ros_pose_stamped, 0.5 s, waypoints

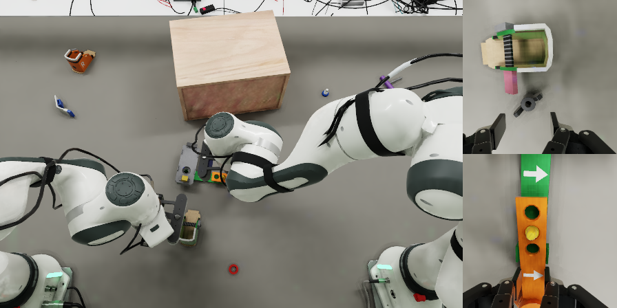R 284 -63 29, -3 -19 -98, 99 -13 0, 30. L 134 184 69, 0 1 -100, -99 17 0, 58. Camera -60 -3 1028, 40 -3 -92, -3 -100 2
right_pose: {position: {x: 0.2845, y: -0.0631, z: 0.0292}, orientation: {x: 0.748, y: 0.657, z: -0.072, w: 0.061}}
right_gripper: {position: 0.0302}
left_pose: {position: {x: 0.1339, y: 0.1840, z: 0.0695}, orientation: {x: -0.643, y: 0.766, z: 0.003, w: 0.001}}
left_gripper: {position: 0.0580}

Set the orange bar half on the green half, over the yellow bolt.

right_pose: {position: {x: 0.2834, y: -0.0616, z: 0.0230}, orientation: {x: 0.754, y: 0.644, z: -0.097, w: 0.081}}
right_gripper: {position: 0.0003}
left_pose: {position: {x: 0.1340, y: 0.1840, z: 0.0696}, orientation: {x: -0.644, y: 0.765, z: 0.003, w: 0.001}}
left_gripper: {position: 0.0583}
